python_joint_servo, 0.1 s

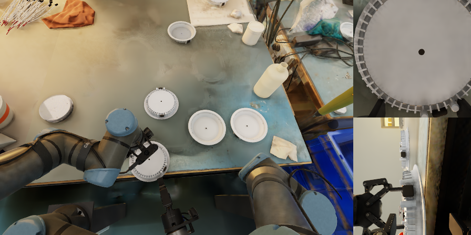R joints 40 -125 -132 -90 23 258, 134 48 7, 96 26 -11, -10 -3 -99, 68. L joints -112 -89 -142 -38 91 118, 270 132 23, 1 0 -100, -64 77 0, 87. Camera 82 22 731, 41 -8 -91, -8 -100 5
right.servo_j([0.692, -2.183, -2.307, -1.564, 0.405, 4.505])
right.gripper.move(0.068)
left.servo_j([-1.962, -1.550, -2.477, -0.655, 1.585, 2.058])
left.gripper.move(0.087)

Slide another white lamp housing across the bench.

left.servo_j([-1.978, -1.543, -2.476, -0.662, 1.586, 2.043])
